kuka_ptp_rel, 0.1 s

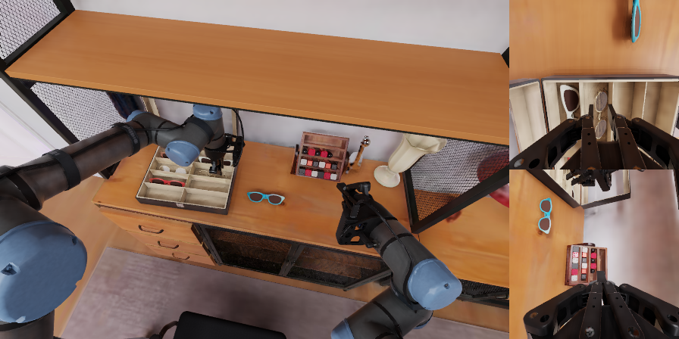R joints -50 -98 -132 24 77 -74, 574 -246 265, 81 39 -44, 47 3 88, 0. L joints -106 -131 -72 -67 90 70, 677 149 75, 0 0 -100, -100 -5 0, 25. Camera 217 -73 855, 52 10 -85, 19 -98 0

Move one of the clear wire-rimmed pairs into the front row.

R: GRIP(0.2)
L: PTP_REL {A1 2.57, A2 1.39, A3 -2.50, A4 1.05, A5 -0.01, A6 2.44}
L: GRIP(24.4)
